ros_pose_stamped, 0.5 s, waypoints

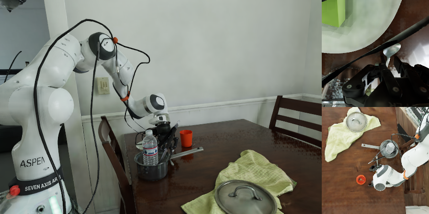R 561 14 15, -28 -47 -83, 86 -51 -1, 27. Camera -107 -636 478, 68 70 -21, 71 -70 -5
pose: {position: {x: 0.5610, y: 0.0144, z: 0.0146}, orientation: {x: 0.831, y: 0.476, z: -0.251, w: 0.140}}
gripper: {position: 0.0271}

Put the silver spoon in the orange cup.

pose: {position: {x: 0.5590, y: 0.0121, z: 0.0135}, orientation: {x: 0.830, y: 0.476, z: -0.253, w: 0.145}}
gripper: {position: 0.0241}
